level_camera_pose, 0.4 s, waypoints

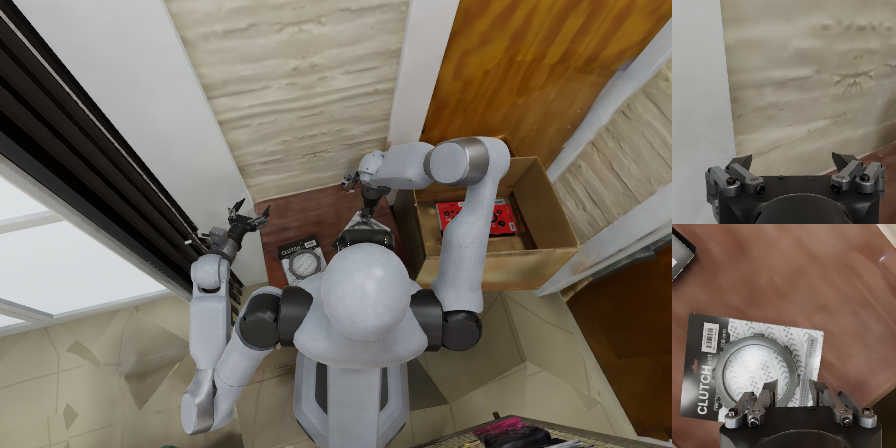R 93 1119 588, -1 100 -1, 44 1 90, 36. L -278 1010 597, 29 29 91, 96 -3 -29, 90. Camera 1165, -2 89 45, 100 2 0
R523780397499600499544501590036 L431753399529529591596497471090

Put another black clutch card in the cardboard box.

R524788397498600499544502590034
